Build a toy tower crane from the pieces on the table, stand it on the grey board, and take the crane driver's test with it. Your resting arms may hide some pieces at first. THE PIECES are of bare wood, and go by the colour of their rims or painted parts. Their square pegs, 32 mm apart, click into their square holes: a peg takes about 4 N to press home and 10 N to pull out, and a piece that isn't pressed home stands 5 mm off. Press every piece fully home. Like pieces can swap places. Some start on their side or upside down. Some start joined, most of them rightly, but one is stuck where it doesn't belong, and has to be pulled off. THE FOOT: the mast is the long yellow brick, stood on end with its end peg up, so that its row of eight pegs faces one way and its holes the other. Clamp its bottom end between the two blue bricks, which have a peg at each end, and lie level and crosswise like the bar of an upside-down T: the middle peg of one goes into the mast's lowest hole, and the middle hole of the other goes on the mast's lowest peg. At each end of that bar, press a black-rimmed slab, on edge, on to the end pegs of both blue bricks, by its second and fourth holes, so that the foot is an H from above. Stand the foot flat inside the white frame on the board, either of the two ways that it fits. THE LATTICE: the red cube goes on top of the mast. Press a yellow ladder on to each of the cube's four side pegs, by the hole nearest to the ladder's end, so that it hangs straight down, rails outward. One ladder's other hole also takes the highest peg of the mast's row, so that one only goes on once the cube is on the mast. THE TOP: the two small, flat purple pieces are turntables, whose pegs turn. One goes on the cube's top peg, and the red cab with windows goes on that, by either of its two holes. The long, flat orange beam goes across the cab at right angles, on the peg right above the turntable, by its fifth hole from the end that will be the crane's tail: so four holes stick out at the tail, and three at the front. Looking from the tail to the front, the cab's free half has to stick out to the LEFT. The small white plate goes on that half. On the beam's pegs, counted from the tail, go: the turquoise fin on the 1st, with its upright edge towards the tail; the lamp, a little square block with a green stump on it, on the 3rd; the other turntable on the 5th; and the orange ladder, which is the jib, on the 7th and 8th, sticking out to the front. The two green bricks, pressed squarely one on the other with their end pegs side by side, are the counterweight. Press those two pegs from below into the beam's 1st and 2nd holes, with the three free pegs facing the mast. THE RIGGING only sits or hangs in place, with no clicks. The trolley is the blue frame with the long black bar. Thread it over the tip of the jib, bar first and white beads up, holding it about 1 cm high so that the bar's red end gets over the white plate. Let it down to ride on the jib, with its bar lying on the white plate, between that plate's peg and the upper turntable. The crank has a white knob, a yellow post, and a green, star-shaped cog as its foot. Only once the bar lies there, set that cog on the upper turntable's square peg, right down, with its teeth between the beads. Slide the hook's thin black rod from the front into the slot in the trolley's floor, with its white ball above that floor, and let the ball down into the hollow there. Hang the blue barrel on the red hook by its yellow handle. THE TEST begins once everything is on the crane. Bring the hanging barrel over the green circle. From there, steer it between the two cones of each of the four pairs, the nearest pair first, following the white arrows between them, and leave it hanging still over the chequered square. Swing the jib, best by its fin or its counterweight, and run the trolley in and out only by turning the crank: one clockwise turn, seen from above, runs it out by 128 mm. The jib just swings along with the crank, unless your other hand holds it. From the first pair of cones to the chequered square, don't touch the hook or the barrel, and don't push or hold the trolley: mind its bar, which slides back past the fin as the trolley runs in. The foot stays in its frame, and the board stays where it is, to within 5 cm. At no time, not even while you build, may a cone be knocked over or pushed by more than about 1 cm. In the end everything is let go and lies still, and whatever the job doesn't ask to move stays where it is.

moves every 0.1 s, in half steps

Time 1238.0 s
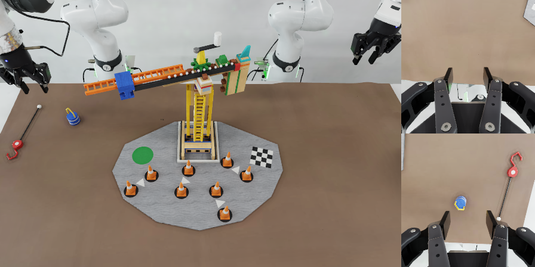C554 R378667410503600500400503494056e384584528 L631647430500600499401500490050e611586548

R612390560500496508500
R598402552500496506500
R586412543
R563438528
R543460518502502502500
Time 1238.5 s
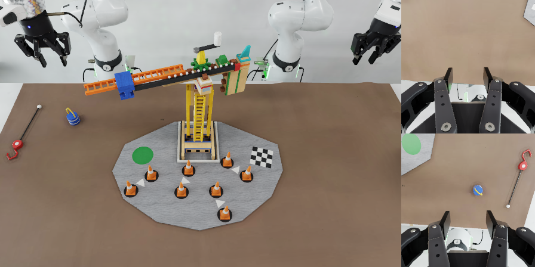C554 R395649418501600499401501489056e382587538 L631647430500600499401500490050e611586548

R526482509
R514494505
R510498502504504502500
R510500502504506502500
R510498502504506502500
R510498502502506502500
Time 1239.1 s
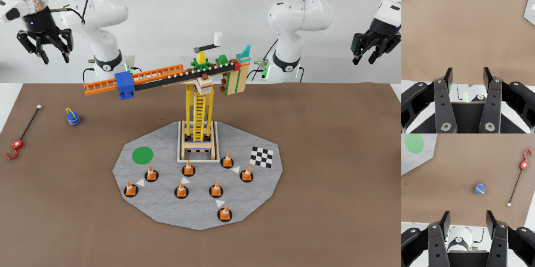C554 R396648419501600500401501490056e382587539 L631647430500600499401500490050e611586548

R508498500
R504500498
hold
hold
R496502498
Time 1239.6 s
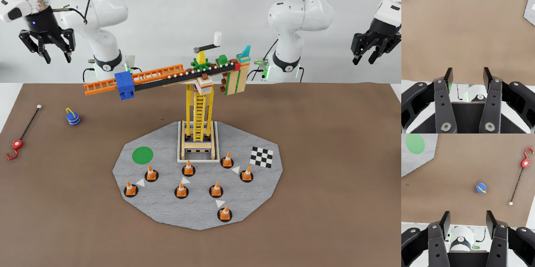C554 R398647419501600500400501491056e382587538 L631647430500600499401500490050e611586548

R496502498
R496502498
R496502498
R496502498
R496502498
R496502498
R496502498
R496500498
R496500498
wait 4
R492506496
R486514493
R463538483500502500500
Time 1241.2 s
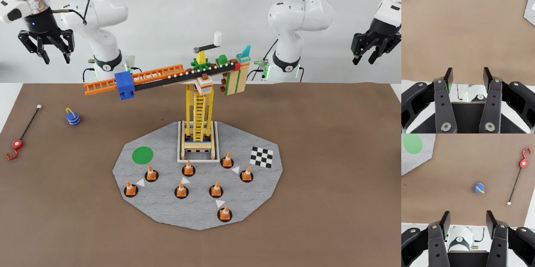C554 R396648419499600500400499491056e382587537 L631647430500600499401500490050e611586548

R439562472500506498500
R410596456500508496514
R388620450500508496514
R376636445500508498514
R372642443500508498500
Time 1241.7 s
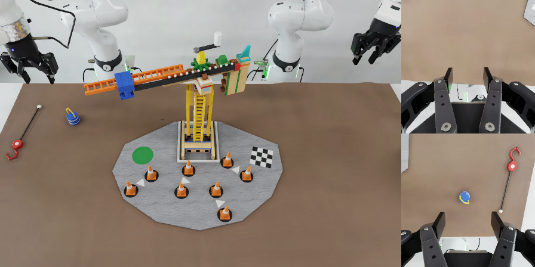C554 R378665410500600501400500499071e383585529 L631647430500600499401500490050e611586548

R372642443500508498500
R372642441500508500500
R372640441500508500500
R374638439500510500500
R388630442500510498500
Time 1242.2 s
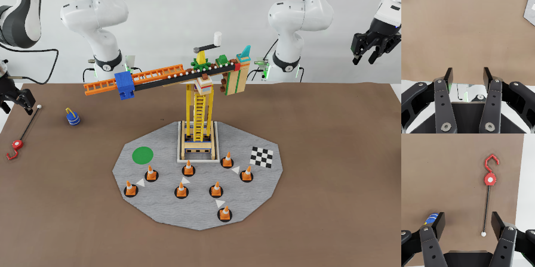C554 R354691401499600500400499506071e386582508 L631647430500600499401500490050e611586548

R396624442500508498500
R422612451
R441602462500504502500
R465584475
R481566485
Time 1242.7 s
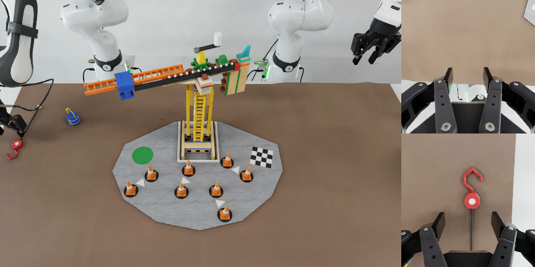C554 R342711394498600503400498509071e394585484 L631647430500600499401500490050e611586548

R488542494
R492524496494500496500
R496510496492500496500
R496504496492500494500
R498502496494500494500
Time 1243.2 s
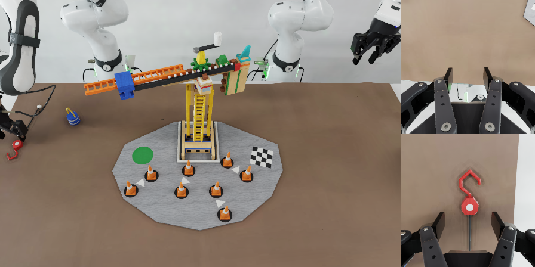C554 R341715394498600503400497509071e395586479 L631647430500600499401500490050e611586548

R498502498494500496500
R498502498494502496500
R498502498494502496500
R498502500494500496500
hold
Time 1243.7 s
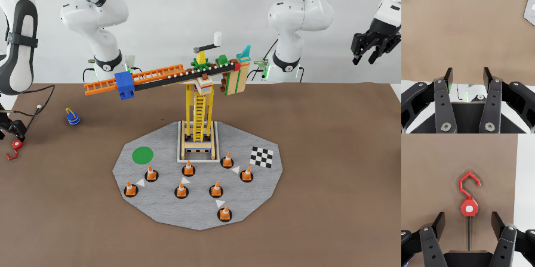C554 R341715393499600501400499509071e395586479 L631647430500600499401500490050e611586548

hold
R504504502
R506502502
R506502502
hold
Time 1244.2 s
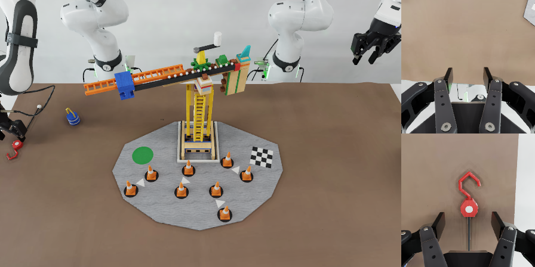C554 R341715393500600500400500509071e395586479 L631647430500600499401500490050e611586548

hold
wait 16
R500504500
R500506500
R498518500
R498528498
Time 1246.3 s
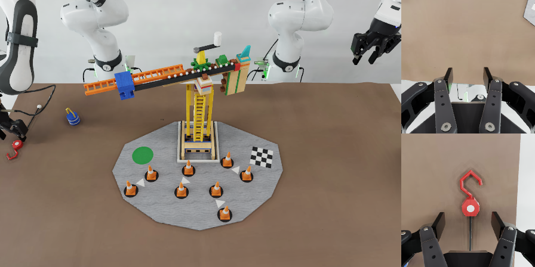C554 R342716394501600500400501510071e395586479 L631647430500600499401500490050e611586548

R496536498
R494540498
R488542496
R484540495506500504500
R480536495506500506500
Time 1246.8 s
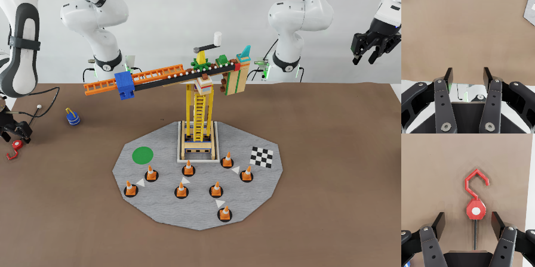C554 R344719394502600499400502510071e395587478 L631647430500600499401500490050e611586548

R480532495504500506500
R480524493504500504500
R480520493
R480518493
R480516493
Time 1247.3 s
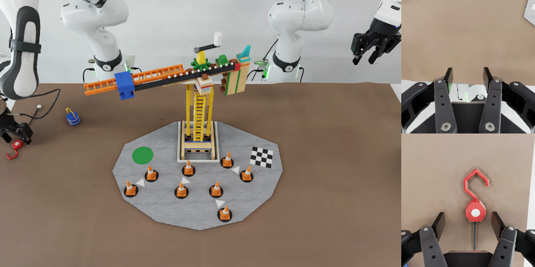C554 R343721394502600499400502510071e396588476 L631647430500600499401500490050e611586548

R482516493
R482516491
R486512491
R490506494
R496502496
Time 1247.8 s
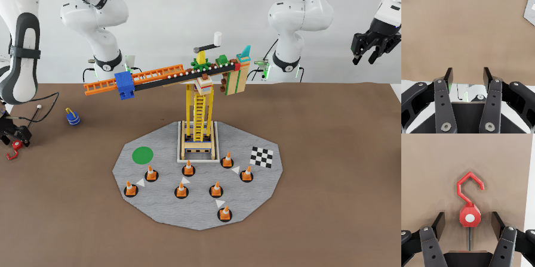C554 R341723393500600501400500510071e396589473 L631647430500600499401500490050e611586548

hold
R502494500
R504494502
R504494502
R504494504
R504494504
R504494504
R504494502
R504494502
R504496502
R504496504
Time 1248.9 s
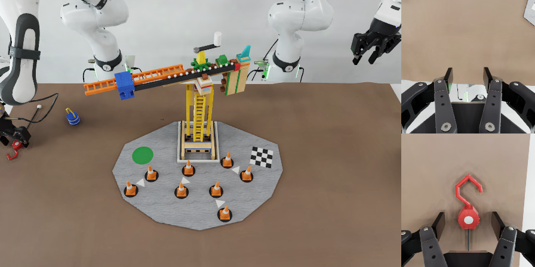C554 R341723393500600501400500510071e396589472 L631647430500600499401500490050e611586548

R504498504
R504500506
R504502506
R504502506
R502502504
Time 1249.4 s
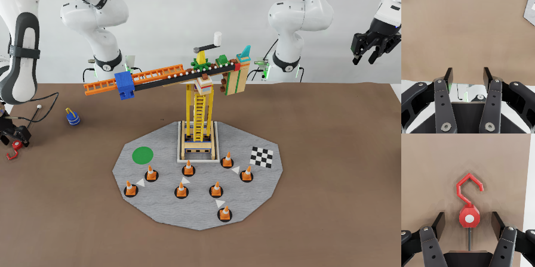C554 R341723393500600500400500510071e396589473 L631647430500600499401500490050e611586548

hold
hold
hold
hold
R500500500500500502484
R500500500500500502484
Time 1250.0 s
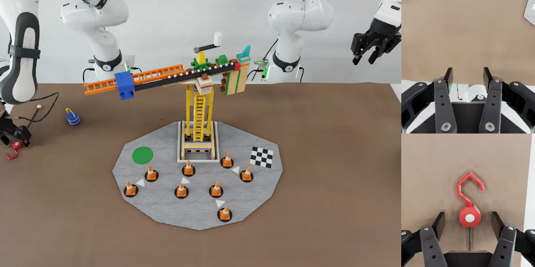C554 R341723393500600501400500510063e396589473 L631647430500600499401500490050e611586548

R500500500500500502484
hold
hold
hold
hold
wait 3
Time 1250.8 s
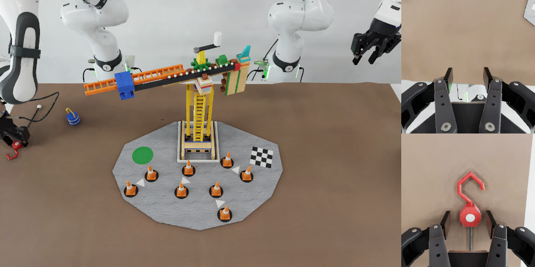C554 R341723394500600501400500509055e396589473 L631647430500600499401500490050e611586548

R498500498500500500488
R498500500500500500488
R498498500500500500489
hold
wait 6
R500500500500500500493
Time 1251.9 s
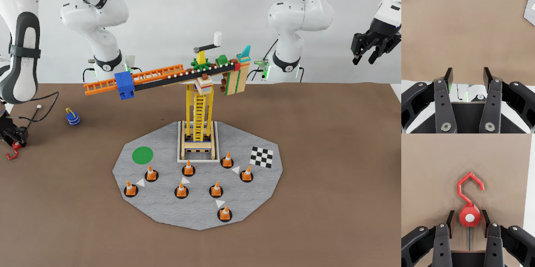C554 R341723393500600500400500509042e396589473 L631647430500600499401500490050e611586548

R500500500500500500493
R500500500500500500494
hold
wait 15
R500500500500500500492
R500500500500500500492
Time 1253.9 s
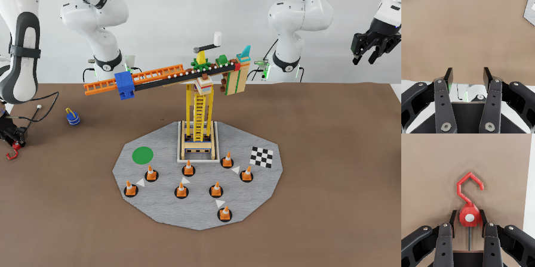C554 R341723393500600500400500509033e396589473 L631647430500600499401500490050e611586548

R500500500500500500492
hold
hold
hold
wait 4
R500500500500500500471
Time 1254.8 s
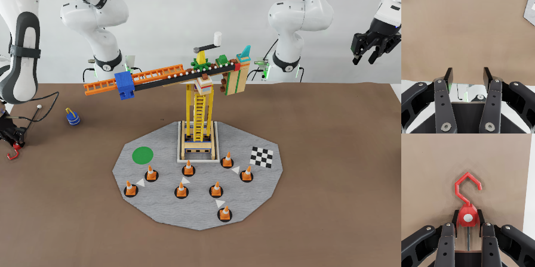C554 R341723393500600500400500509029e396589473 L631647430500600499401500490050e611586548

R500500500500500500471
R500500500500500500471
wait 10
R500496500
R500492500
R500476500
R502460500
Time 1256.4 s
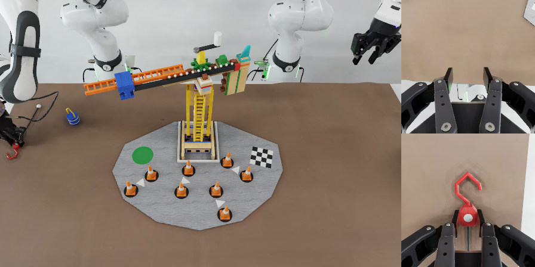C554 R341722393499600500400499509029e396588475 L631647430500600499401500490050e611586548

R516442499502506492490
R530428497505510486490
R562428488509520472490
R589434481513530462490
R621448473522542449490
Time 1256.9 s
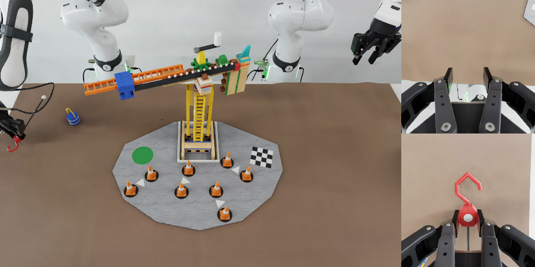C554 R349710394513599505403512521029e394586480 L631647430500600499401500490050e611586548

R648460462528548439490
R660470452539550435490
R658480448545552436490
R652490444552548436490
R650498442556546436490
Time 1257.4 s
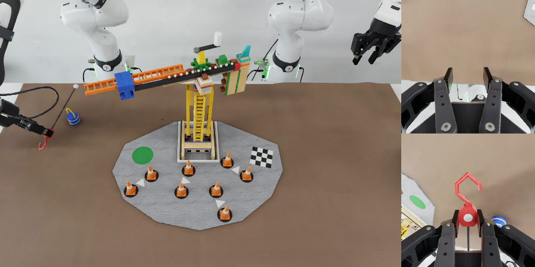C554 R381700390556581516428538558029e395590473 L631647430500600499401500490050e611586548

R650498440562542436490
R652496440564538436490
R654492440568532439490
R654488440568528439490
R654484442570522439490
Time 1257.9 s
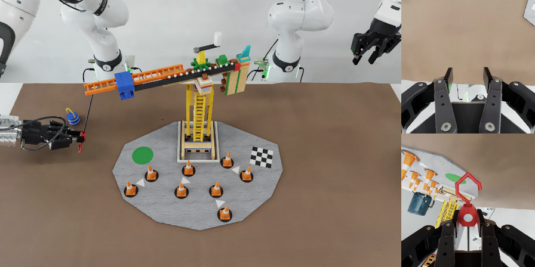C554 R412695384587543526461526588029e396601456 L631647430500600499401500490050e611586548

R652482444570518439490
R636478451562512446490
R622474459554508452490
R595466468535506463490
R573458475523504473490
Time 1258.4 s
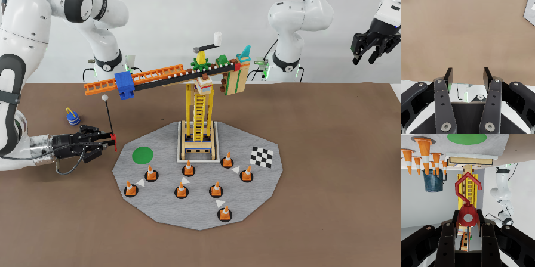C554 R438690380595507530470500596029e397610447 L631647430500600499401500490050e611586548

R547458480511504482490
R533460483505506486490
R521468485500506490490
R517474485498506490490
R515482487498506492490
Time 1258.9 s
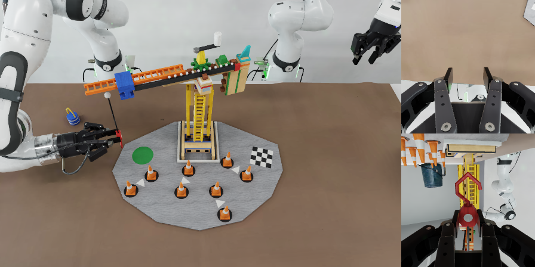C554 R442685380595503530470497595029e398609448 L631647430500600499401500490050e611586548

R514488489498506490490
R514492489498506490490
R512494488498506490490
R512494488498506492490
R513494486498506492490
R510496490498506492490
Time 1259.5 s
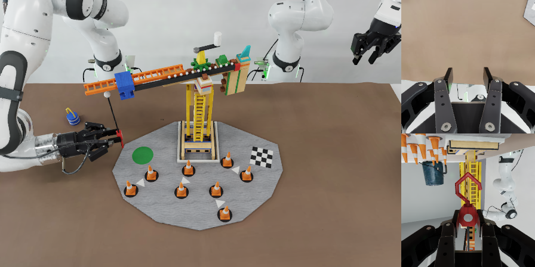C554 R443683379596501529471498596029e398609448 L631647430500600499401500490050e611586548

R506500494498504494490
R502502496
R500504498
R498504498
R498504498
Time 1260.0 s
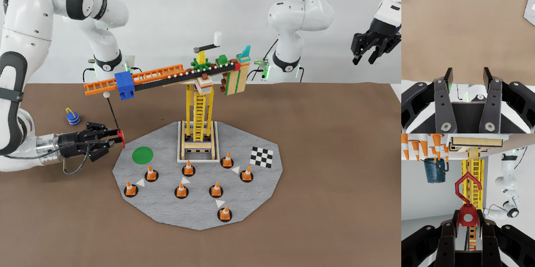C554 R443683378596499527473498596029e398609448 L631647430500600499401500490050e611586548

R498504498
R498504498
R498504498
R498504498
R498504498
R498504498
hold
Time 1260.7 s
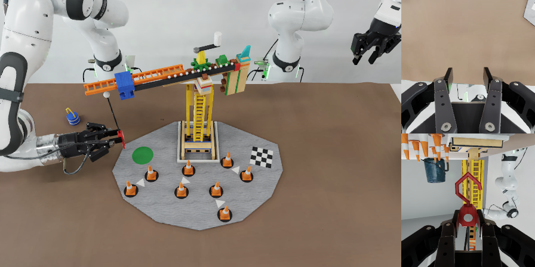C554 R443683379596499527473499596029e398609448 L631647430500600499401500490050e611586548

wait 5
R500498498
R500496500
R504494500
R504490502
R506486502
R508482504
R512480504
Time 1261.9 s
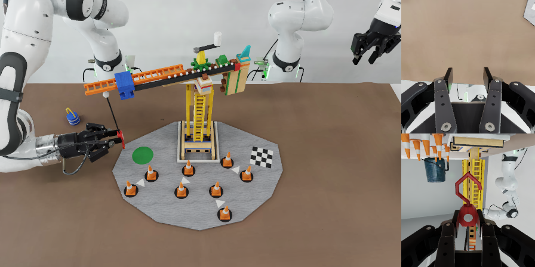C554 R443683378596499527473500596029e398609448 L631647430500600499401500490050e611586548

R514478507
R516478509
R518478511
R522478513
R524478513
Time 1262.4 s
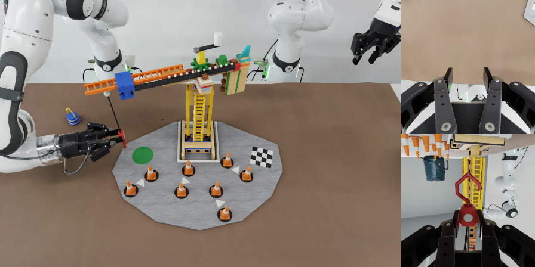C554 R445682378596499528472501596029e398609448 L631647430500600499401500490050e611586548

R525480515
R527482517
R529484517504502504490
R529486519504502506490
R531488519504504506490
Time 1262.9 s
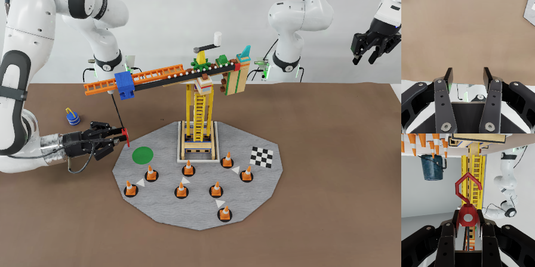C554 R448681379596498530470501596029e399608448 L631647430500600499401500490050e611586548

R531488519504504506490
R531490519504504506490
R531490519504506504490
R529490517504506504490
R529490519504506504490
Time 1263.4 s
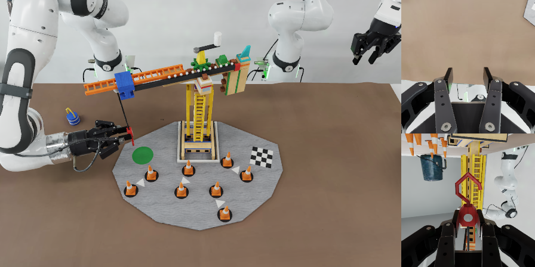C554 R451681380596498529471501596029e400607449 L631647430500600499401500490050e611586548

R527492519504504506490
R525494519504504506490
R523496517504504506490
R519500515504504504490
R517502515502504504490
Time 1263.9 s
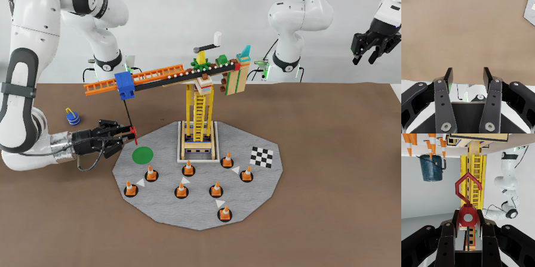C554 R453681381596498530470501596029e401607450 L631647430500600499401500490050e611586548

R516504513502504504490
R514504513502504506490
R514506513502504506490
R514504511502504506490
R514504513502504504490
R514502513502504504490
R514502513502504504490
R512500510
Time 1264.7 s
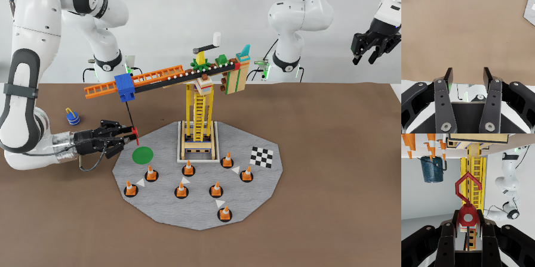C554 R454683382596499529471499596029e401606450 L631647430500600499401500490050e611586548

R508494508
R502492506
R498494502
R496496500
R496500498
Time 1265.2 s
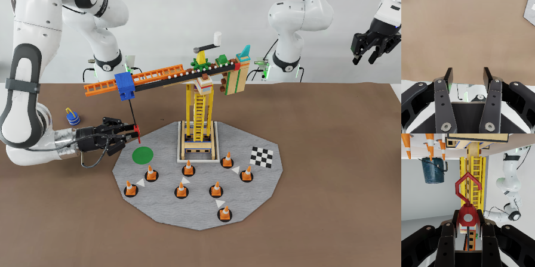C554 R456682383596500527473499596029e402604452 L631647430500600499401500490050e611586548

R496502498
R496502498
R496502498
R496502498
R496502498
R498502498
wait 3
R498502498500498500534
R498502498500498500534
R498502498500498500534
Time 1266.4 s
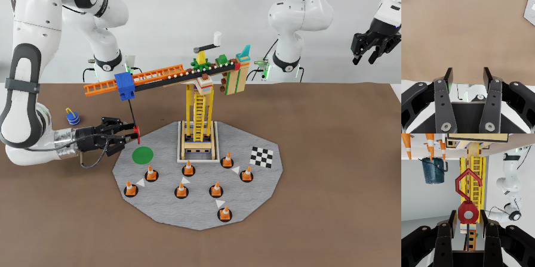C554 R455682383596500527473499596043e402604452 L631647430500600499401500490050e611586548

R498502498500498500525
R498500498500498500514
hold
hold
hold
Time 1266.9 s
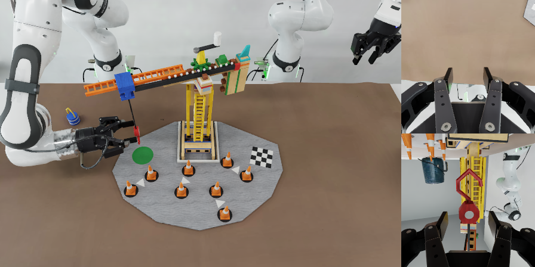C554 R455682382596500528472499596063e402604452 L631647430500600499401500490050e611586548

hold
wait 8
R496502502
R490502500
R472500495
R456500488
